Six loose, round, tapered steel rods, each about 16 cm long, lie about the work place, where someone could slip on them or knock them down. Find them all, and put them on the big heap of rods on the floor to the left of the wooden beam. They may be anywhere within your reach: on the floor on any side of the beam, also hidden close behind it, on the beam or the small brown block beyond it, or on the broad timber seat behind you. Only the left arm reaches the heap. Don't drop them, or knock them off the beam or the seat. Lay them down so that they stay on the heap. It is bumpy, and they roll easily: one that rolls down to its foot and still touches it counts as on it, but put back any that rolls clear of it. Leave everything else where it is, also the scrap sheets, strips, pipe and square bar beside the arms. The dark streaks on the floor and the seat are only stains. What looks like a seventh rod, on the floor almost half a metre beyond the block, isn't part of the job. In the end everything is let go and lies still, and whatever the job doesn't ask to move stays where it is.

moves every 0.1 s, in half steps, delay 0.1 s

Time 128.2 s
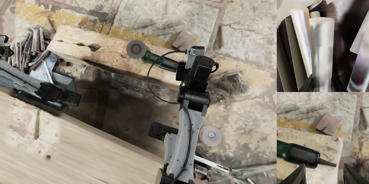C581 R531668303505573568600500492044 L256741348486596523599515499020

L470456526514498510490
L472456525514498510490
L473458523514498510490
L478466517511500507490
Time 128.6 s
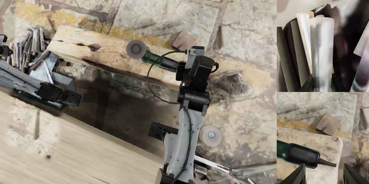C581 R531668303505573568600500492044 L255740349484596525599516500020

L486472510506500506490
L490476507504500505490
L497482503
L499484502
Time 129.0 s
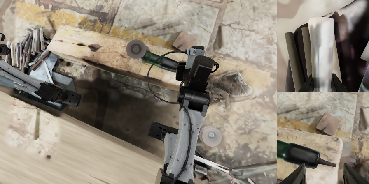C581 R531668303505573568600500492044 L253738350482594528598518501020

L499484502
L499484502
L499484502
L499486502
L500494500
L504502499
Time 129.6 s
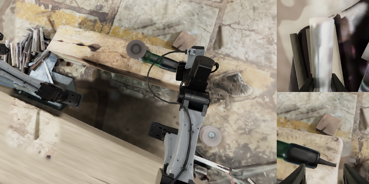C581 R531668303505573568600500492044 L252736351481594529598520501020

L506506498
L506508498
L506508498
L506508498
L506508498
L506508498
L504506499
L502504499
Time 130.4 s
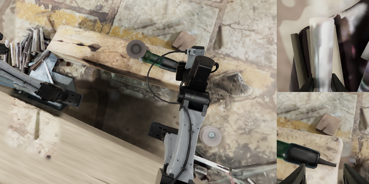C581 R531668303505573568600500492044 L252735351481594529598520501020

L501504498
L501504498
L501518498
L502532499
L500540500
L498546501
L498550501
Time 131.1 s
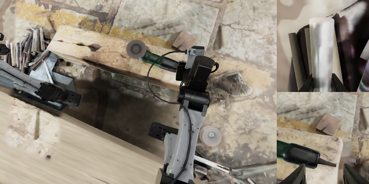C581 R531668303505573568600500492044 L252736351481594529598520501020

L501556498
L505556496
L506556494
L508554493496500495514
